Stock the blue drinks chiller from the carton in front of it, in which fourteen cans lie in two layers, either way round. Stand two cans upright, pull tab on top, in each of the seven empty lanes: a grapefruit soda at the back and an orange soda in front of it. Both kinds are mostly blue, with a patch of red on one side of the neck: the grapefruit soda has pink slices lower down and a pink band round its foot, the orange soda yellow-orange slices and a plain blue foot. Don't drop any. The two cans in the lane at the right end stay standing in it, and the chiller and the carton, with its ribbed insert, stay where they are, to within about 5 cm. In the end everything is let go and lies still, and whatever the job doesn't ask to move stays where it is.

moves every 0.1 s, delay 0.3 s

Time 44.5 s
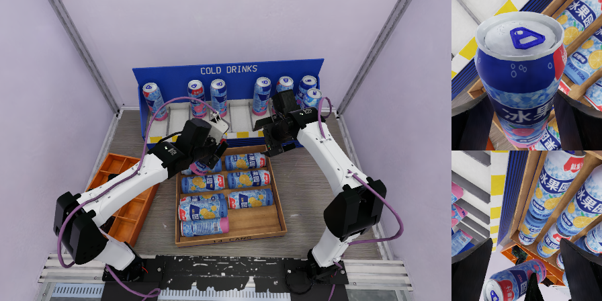C556 R526675376483590541530544416079 L481673371535561571581519444065

R499546475484510494500 L423437538536472479490
R504537482488507493500 L434443533531476484490
R507531486490504493500 L463442525528484488490
R508529486490502493500 L483442519525491490490
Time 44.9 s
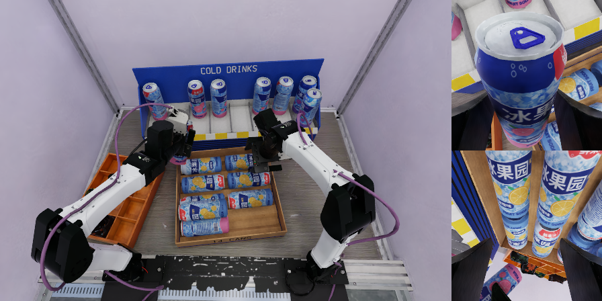C556 R518689366485596525513527404079 L450672384514541590597513479065

R508530486490501493500 L497441516524495491490
R508530485490501492500 L501442514523497491490
R508527486491501493500 L501443514522497492490
R507518488494500494500 L500444513522497492490
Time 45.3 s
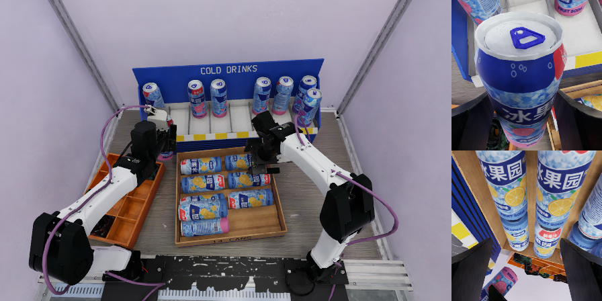C556 R518689366485596524510526404079 L440672387504537593599512491065

R506507492497500497500 L500446513521497492490
R504501496 L500449512520497493490
R502499499 L501457511517498494490
R501498500 L501467510513499496490
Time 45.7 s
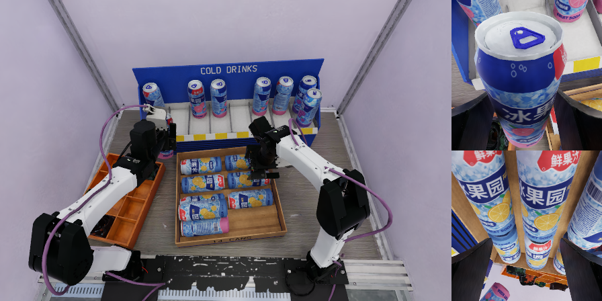C556 R519697362491598517511518402079 L440669388504532595599509492065

R500497500 L502476509510500497490
R500497500 L502482507507500498490
R500497501 L502485506506500499490
R500497501 L502490504504500499490
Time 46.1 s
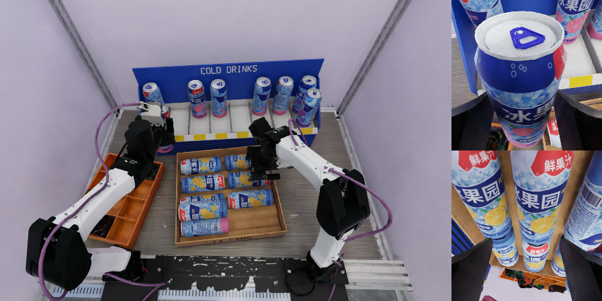C556 R520697362492598516511517402079 L440662389503523597600506495065

R500497501 L501496503
R500497501 L501502501
R500497501 L501505500
R500497501 L501506500
